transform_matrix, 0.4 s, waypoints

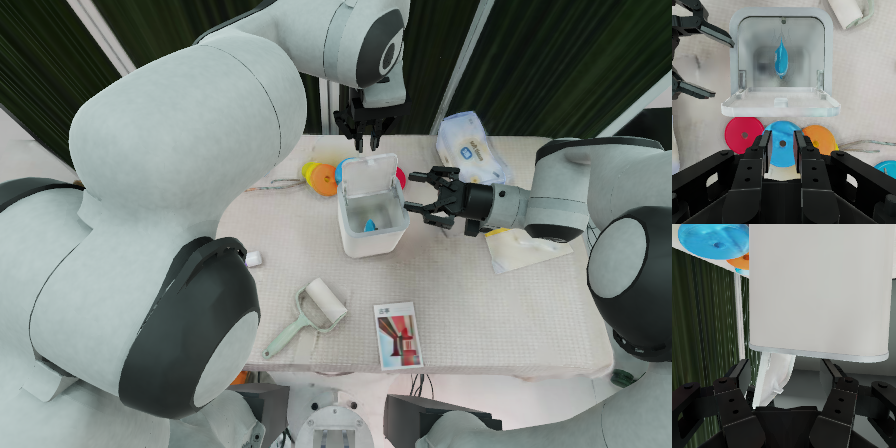R 493 -116 179, 14 99 -7, -99 14 0, 61. L 553 -8 260, -16 -3 -99, -25 97 1, 20. Camera 117 22 874, 38 3 -92, 8 -100 0
right matrix: -0.012 -0.990 0.143 0.493 -0.069 0.143 0.987 -0.116 -0.998 0.002 -0.070 0.179; gripper: 0.061
left matrix: -0.956 -0.245 -0.164 0.553 -0.243 0.969 -0.030 -0.008 0.166 0.011 -0.986 0.260; gripper: 0.020

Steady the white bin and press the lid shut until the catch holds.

right matrix: -0.011 -0.989 0.148 0.494 -0.070 0.149 0.986 -0.115 -0.997 0.000 -0.071 0.179
left matrix: -0.956 -0.242 -0.165 0.553 -0.239 0.970 -0.038 -0.010 0.169 0.003 -0.986 0.254
